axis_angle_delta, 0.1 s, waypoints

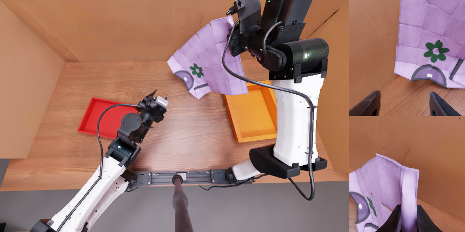R 459 -167 474, 88 13 -47, 31 -88 35, 11. L 318 85 308, 90 -42 -14, -44 -80 -42, 45. Camera 63 32 796, 33 -1 -94, -2 -100 0

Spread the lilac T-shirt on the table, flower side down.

right position: -1.3 0.0 5.9; rotation: -0.48 -0.81 0.34 15.0; gripper: 0.0
left position: 0.0 0.0 0.0; rotation: 0.22 0.30 0.93 0.9; gripper: 4.5
